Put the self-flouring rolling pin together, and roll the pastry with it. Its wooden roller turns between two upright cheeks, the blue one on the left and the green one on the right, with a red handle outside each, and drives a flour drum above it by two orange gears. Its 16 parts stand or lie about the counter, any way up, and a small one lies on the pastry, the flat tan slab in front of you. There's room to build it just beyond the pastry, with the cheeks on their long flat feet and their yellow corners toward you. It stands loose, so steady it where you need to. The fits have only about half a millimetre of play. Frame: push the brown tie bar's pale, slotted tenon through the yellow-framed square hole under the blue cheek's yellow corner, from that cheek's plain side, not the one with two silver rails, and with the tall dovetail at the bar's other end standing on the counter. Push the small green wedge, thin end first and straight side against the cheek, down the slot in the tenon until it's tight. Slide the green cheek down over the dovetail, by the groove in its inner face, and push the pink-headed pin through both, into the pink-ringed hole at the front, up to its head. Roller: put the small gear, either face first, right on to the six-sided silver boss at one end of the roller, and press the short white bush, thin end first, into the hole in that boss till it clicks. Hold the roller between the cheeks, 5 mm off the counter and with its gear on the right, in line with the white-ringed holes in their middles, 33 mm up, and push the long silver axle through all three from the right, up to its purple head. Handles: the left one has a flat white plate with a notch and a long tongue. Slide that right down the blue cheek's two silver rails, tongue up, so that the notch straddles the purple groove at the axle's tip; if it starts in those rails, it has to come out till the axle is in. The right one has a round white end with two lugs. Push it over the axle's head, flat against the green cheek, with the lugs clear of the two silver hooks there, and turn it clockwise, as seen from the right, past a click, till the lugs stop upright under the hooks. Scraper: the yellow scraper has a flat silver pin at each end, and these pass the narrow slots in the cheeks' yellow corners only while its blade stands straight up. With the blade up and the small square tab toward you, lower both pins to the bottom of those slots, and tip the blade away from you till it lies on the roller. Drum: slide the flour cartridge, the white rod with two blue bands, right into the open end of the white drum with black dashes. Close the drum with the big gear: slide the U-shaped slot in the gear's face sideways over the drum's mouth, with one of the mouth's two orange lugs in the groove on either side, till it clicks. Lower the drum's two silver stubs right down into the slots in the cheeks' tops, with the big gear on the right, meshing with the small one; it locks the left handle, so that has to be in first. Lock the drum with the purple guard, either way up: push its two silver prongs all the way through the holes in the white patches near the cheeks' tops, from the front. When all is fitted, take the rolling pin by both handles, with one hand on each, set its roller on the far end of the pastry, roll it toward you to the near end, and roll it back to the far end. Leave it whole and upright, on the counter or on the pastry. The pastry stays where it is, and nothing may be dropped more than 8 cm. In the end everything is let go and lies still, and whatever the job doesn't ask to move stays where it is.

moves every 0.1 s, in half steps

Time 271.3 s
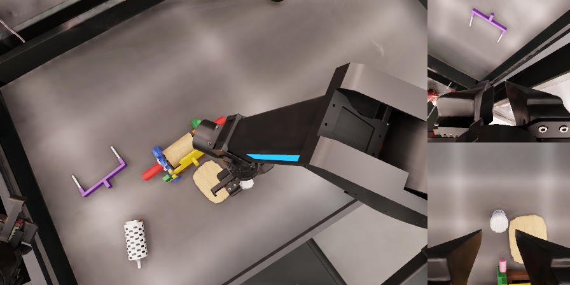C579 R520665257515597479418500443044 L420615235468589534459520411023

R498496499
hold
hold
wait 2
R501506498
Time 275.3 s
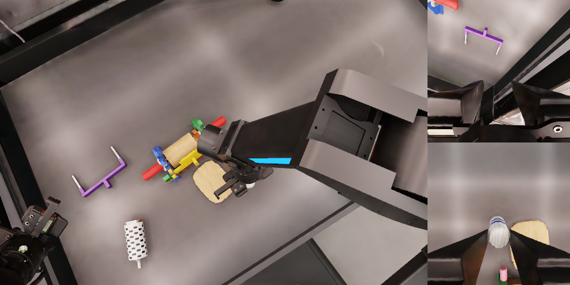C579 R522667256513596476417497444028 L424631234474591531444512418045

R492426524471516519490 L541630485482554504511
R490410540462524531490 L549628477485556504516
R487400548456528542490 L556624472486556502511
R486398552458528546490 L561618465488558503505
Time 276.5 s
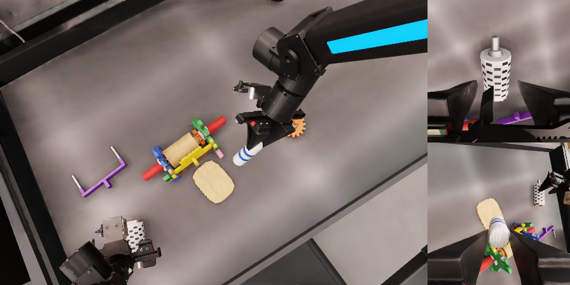C579 R521638272464575445418447481027 L448678217493597525402498480062

R490490503 L511502496
R493492502 L511504496
R494496501 L511504496
L510502497
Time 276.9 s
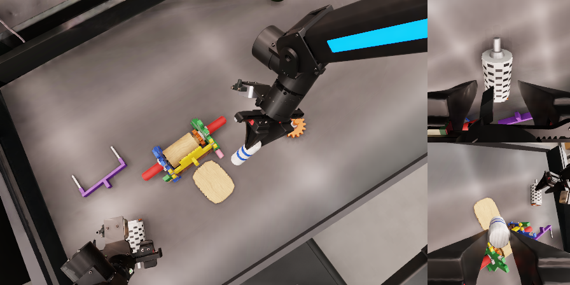C579 R520638272463574445418445481027 L448678217493597524402498480062

L506500499
hold
hold
hold
L502508501
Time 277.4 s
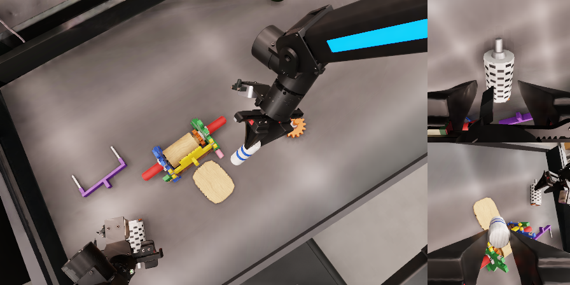C579 R520637272463574444418445481027 L449679217494597525402499480062

L500514503
L498524506
L496530509
L498530509
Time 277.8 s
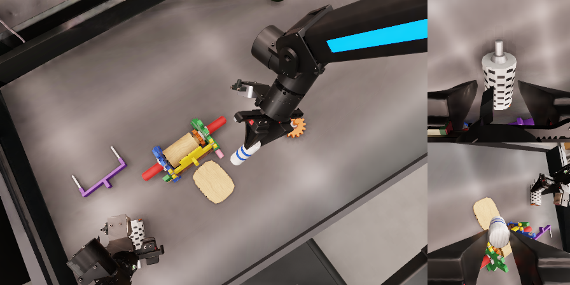C579 R520637272463574445419445481027 L449684218495597524402500480062

L498528506
L496518505
L498510503
L498504503
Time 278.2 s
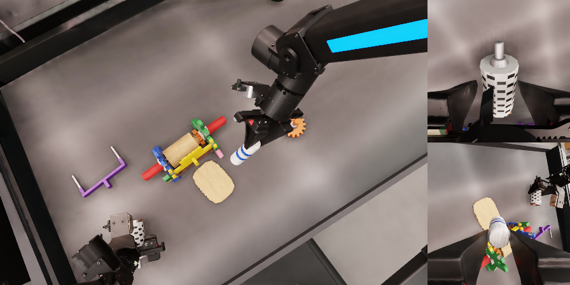C579 R520637272463574445419445481027 L449687219495597525402500480062

hold
hold
hold
hold
L500502500500500500460
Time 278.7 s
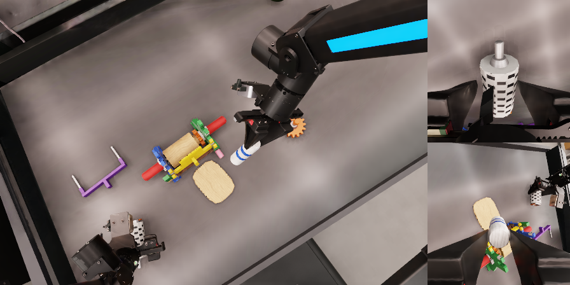C579 R520637272463574445419445481027 L449687219495597525402500480055

L500500500500500500460
L498500499500500500460
L500500500500500500460
L500500500500500500460
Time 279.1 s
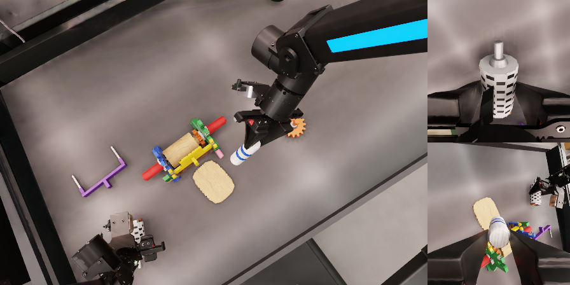C579 R520637272463574445419445481027 L449687219495597525402500480046

L500500500500500500460
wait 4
R488492489 L501492498
R475484479 L500482497
R461484471 L502464511503504500490
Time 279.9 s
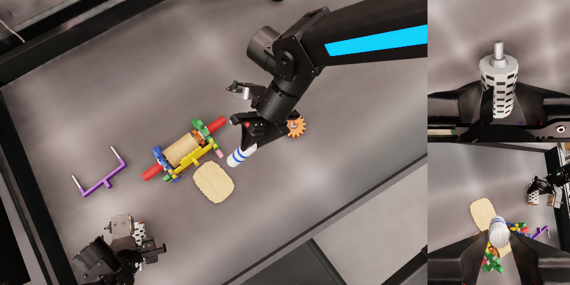C579 R517636270463575445419445480027 L450685218495597524402500480046

R455490467 L503448527510508500490
R468504476 L522440558525520496490
R483512490 L539438581536530492490
R494510498 L559430606549542491490
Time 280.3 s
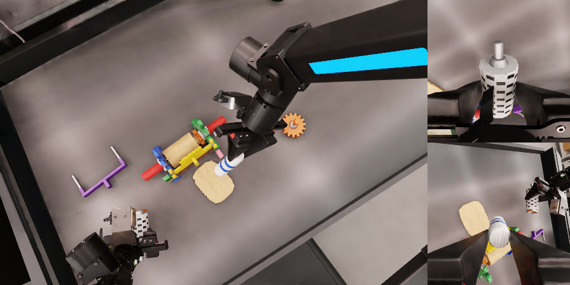C579 R511636266462574445419444480027 L455675228502592539400506493046

R498508499 L569422618559548491490
R501506498 L583428616564554490490
R503504500 L591436609566558491490
R503504500 L604462592566562491490
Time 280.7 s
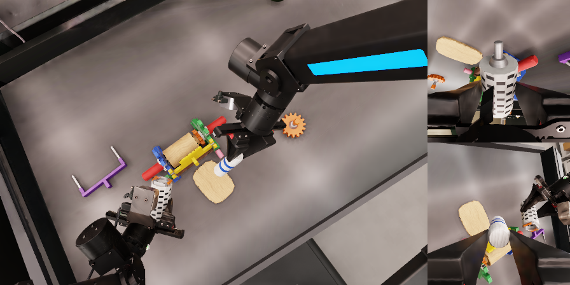C579 R511636265462574445419444480027 L470665249526571566405508529046

R503504500 L613482576568564493490
R503504500 L614494547565562493490
L610494529562560494490
L583490512551546495490
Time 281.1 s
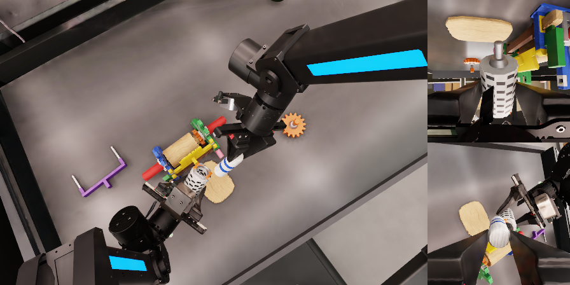C579 R511636265463574445419445480027 L491666257555543572422496562046

L562488501537534497490
L530488500523518499490
L512490501513510500490
L503492502507504500490
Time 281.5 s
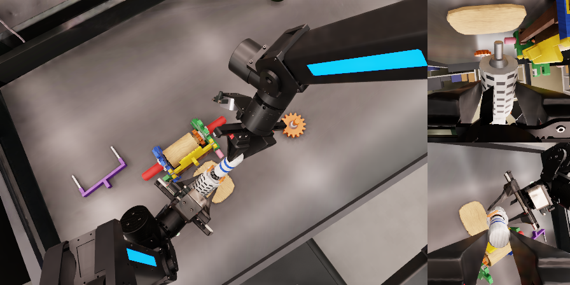C579 R511636265463574445419445481027 L496666257563534570429489569046

L502492501
L503494500
L503494500
L503494500
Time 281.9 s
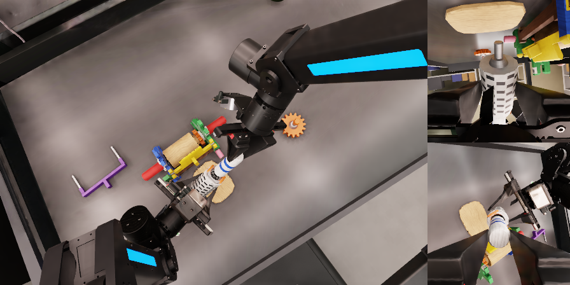C579 R511636265463574445419445481027 L496665257563533570429488569046

hold
hold
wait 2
R498502499
R500504497
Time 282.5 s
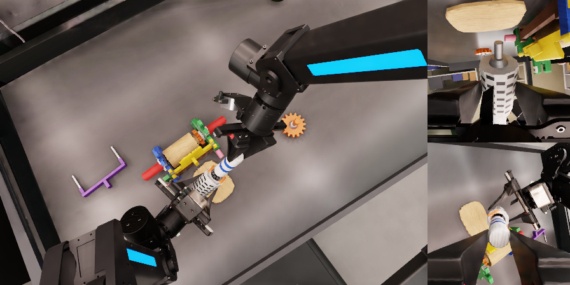C579 R511637265463574445419445481027 L496665257563533570429488570046

R498506496
R495508494499500502490
R493510492
R492508494
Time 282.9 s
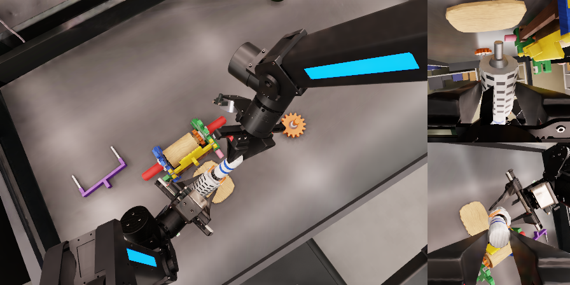C579 R511638265463574445419445481027 L496665257563533570429488570046

R492506494
R491504496
R489504494
R490506493
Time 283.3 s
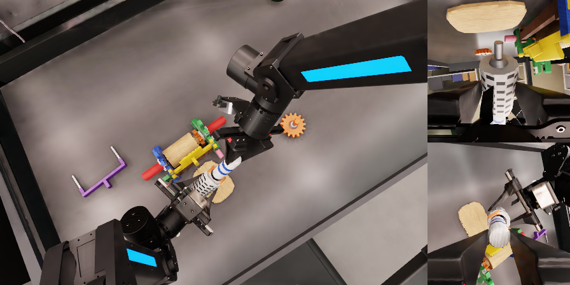C579 R510640264462574444419444482027 L496665256563533570429488570046

R491508496
R492510497
R492510497
R494508498
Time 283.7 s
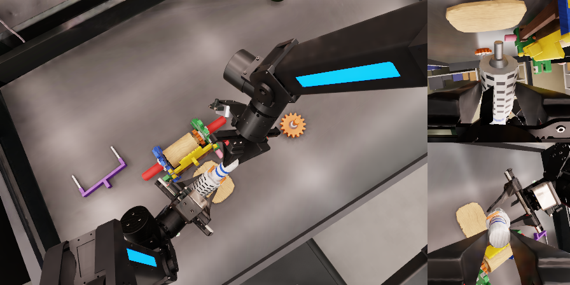C579 R509641263462573444419444482027 L497665257563533570429488570046

R496504499
hold
hold
hold
hold
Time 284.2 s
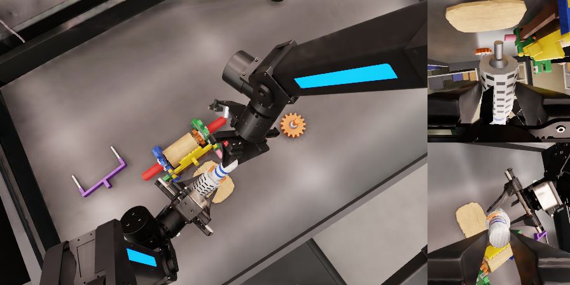C579 R508642263462574444419444481027 L497665257563533570429488570046

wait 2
R497508498
R491514496
R486526489
R481532489
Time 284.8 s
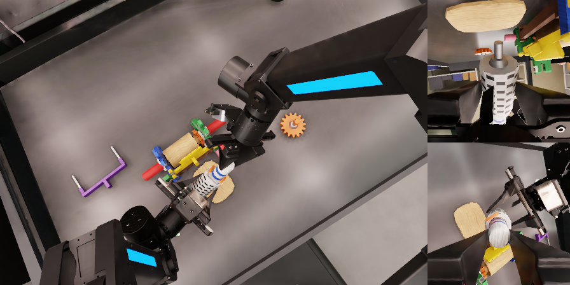C579 R506645262462574444419444481027 L496665257563533570429488570046

R481532489
R483528490
R488520493
R492514494
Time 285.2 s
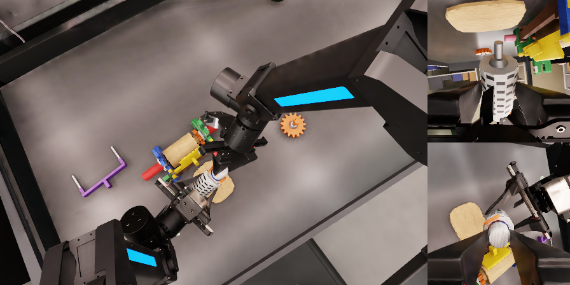C579 R504650260462574444419444481027 L496665257563533570429488570046

R495508496
R497506498
hold
hold
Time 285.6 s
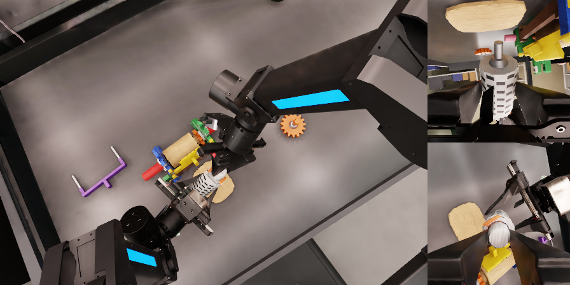C579 R503651259462574444419444481027 L496665257563533570429488570046

hold
hold
R500500500500500500532
R500500500500500500532
R500500500500500500525
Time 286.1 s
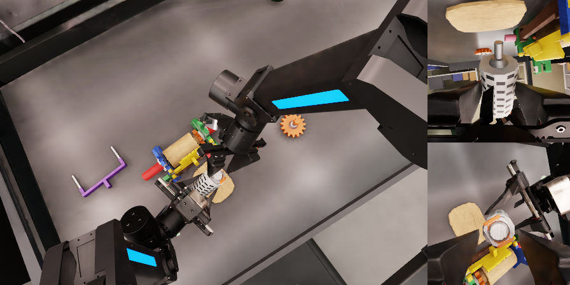C579 R503651259462574444419445481055 L497665257563533570429488570046

R500500500500502500506
hold
hold
hold
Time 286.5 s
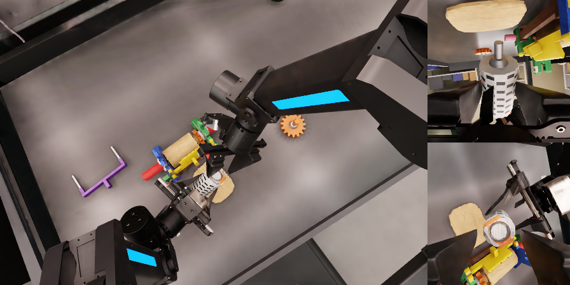C579 R503651259462574444419445482058 L497665257563533570429488570046

R504492508
R509484514502498501500
R510478520
R509476519
R506484509
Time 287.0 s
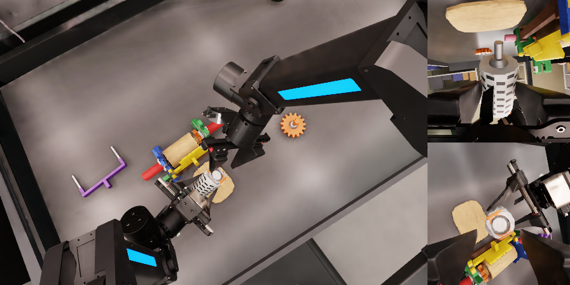C579 R505649262462574445419445482058 L497665257563533570429488570046

R502492504
R500496503
R500496503
R500496503
R500496503
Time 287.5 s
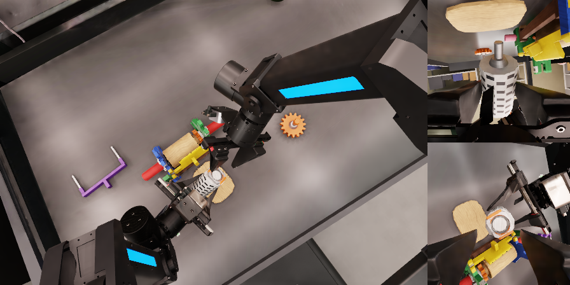C579 R505648262462574444419445482058 L497665257563533570429488570046

R500496503
hold
hold
hold
L493502482
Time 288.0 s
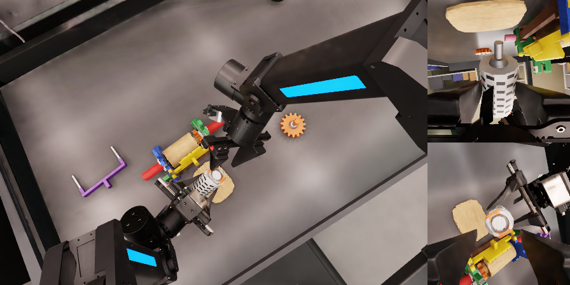C579 R505648263462574445419444481058 L496665256563533570429488570046

L488504466
L490504440
L494502424
R496514502509498494486 L499498430
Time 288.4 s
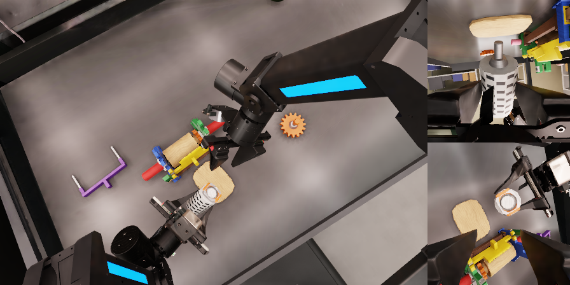C579 R505648263462575445419445481055 L494665245562533571428488569046

R493528502520494490486 L502496447
R482550511542488484478 L506498472
R473568520558482478485 L504498488
R463570533572482476478 L505500494
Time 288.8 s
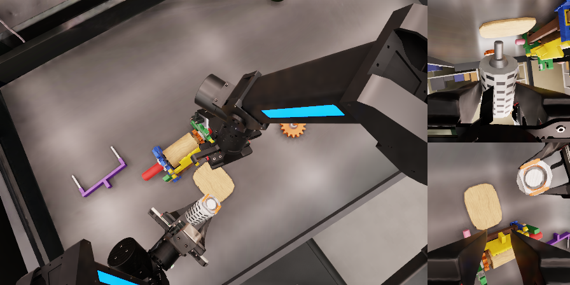C579 R502657265476591466417463458027 L493665241562533571429486569046

R459564542579486477484 L506500495
R457550545576490484477 L506500495
R459538542567494490484 L506500495
R470536530545498496500 L505500496
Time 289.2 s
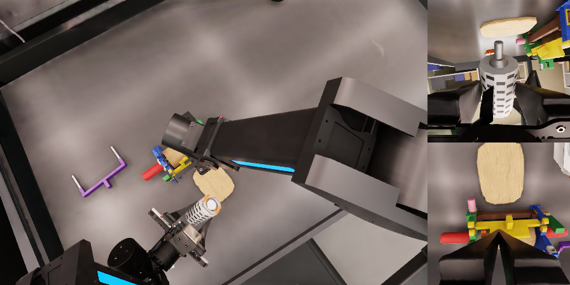C579 R495665270487599505420492441000 L494665240563533571429487569046

R480538520528502499500 L504500498
R492534511513504500500
R496528505506502499500
R496516502
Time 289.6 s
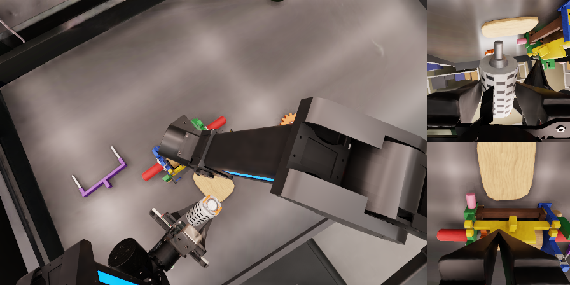C579 R493670272488598516420500440000 L494665240563533570429487570046

R497508500
R497506500
R497506500
R497506500
R499506502
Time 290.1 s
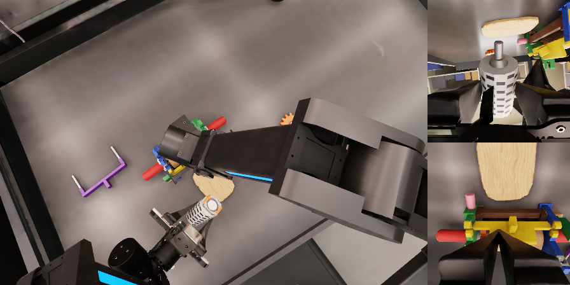C579 R492671272488598516420500440000 L494665240563533570429487570046

hold
hold
hold
hold
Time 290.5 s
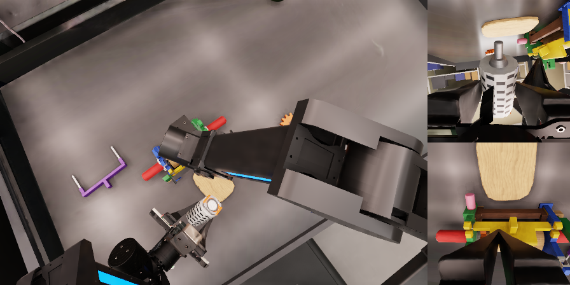C579 R492671272488598517420500440000 L494665240563533570429488570046

R496500505
R496502509
R495504514
R495508516
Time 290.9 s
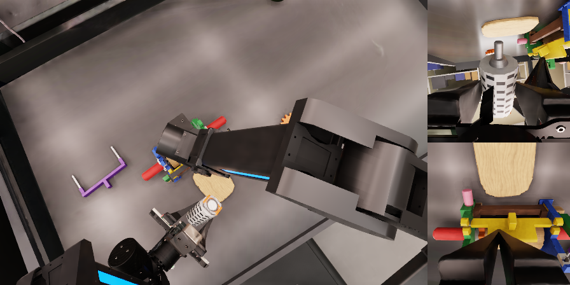C579 R491672274487598517419500441000 L494665240563533570429488570046

R494510515
R495510514
R498508509
R501508506
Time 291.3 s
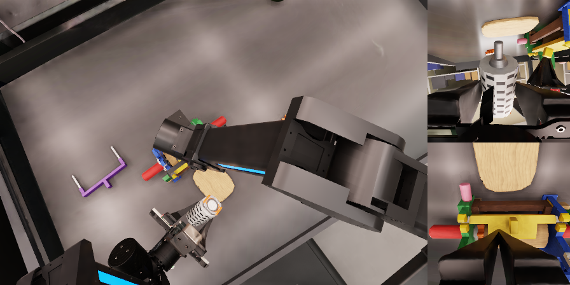C579 R489674276487598517419500441000 L494665240563533570429488570046

R502504504
R503502502
hold
hold
hold
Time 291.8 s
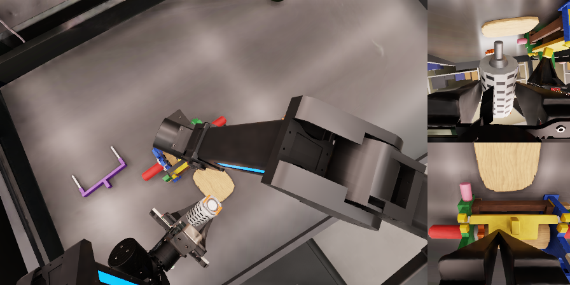C579 R489674277488598517420500441000 L494665240563533570429488570046

hold
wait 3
R500492497
R500482497
R504460498499502502500
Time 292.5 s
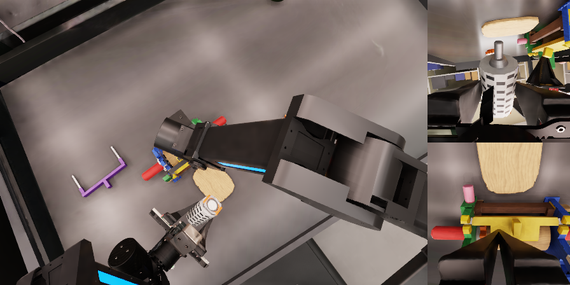C579 R490673276489598516420501440000 L494665240563533570429488570046

R503440500500504503500
R521430515500520503514
R543428529500536500509
R579426551498562499512
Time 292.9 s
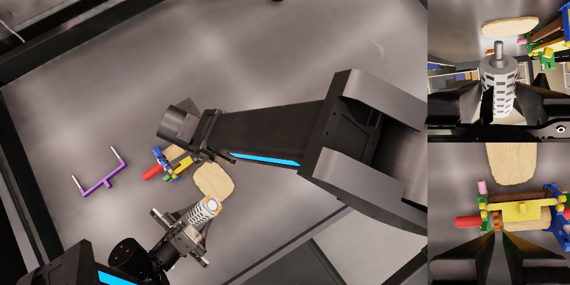C579 R496660279491598517412499453011 L494665240563533570429488570046

R601424565500580497507
R617436564501590498512
R622446553501592498509
R619486541504590498513
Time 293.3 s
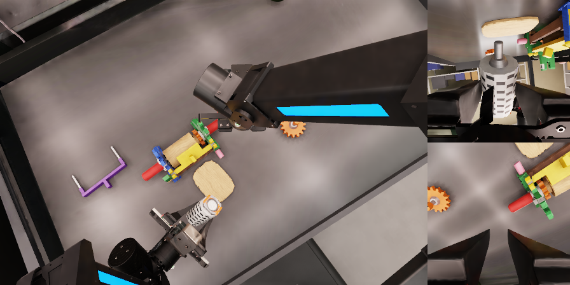C579 R517649290502598518400501507026 L494665240563533570429488570046

R616518538504588498509
R616558528507586498500
R613582526508586499500
R610586512510582497500
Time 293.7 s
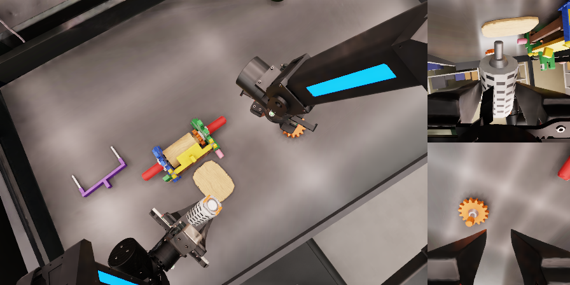C579 R539661295514598516418502558032 L494665240563533570429488570046

R607576507511578498500
R578552503511558498500
R554534500508542499500
R526514502507522498500
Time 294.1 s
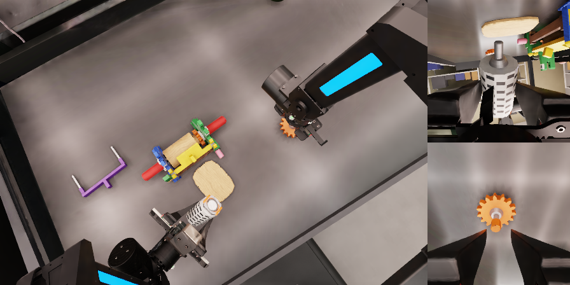C579 R552671295519597514441500581032 L494665240563533570429488570046

R513504500504510498500
R507498500
R506498499
R507498498
